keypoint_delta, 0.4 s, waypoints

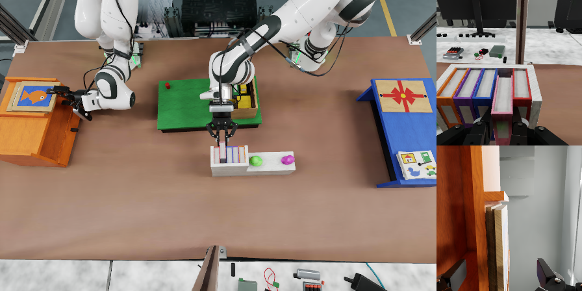R -734 838 510, -100 0 4, 0 -100 0, 89. L 5 854 291, 2 45 -89, -100 -1 -2, 25. Camera 1049, -1 95 32, 100 1 0

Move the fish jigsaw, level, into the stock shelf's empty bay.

R501500500499441500499561499 L499502500475501500528502502
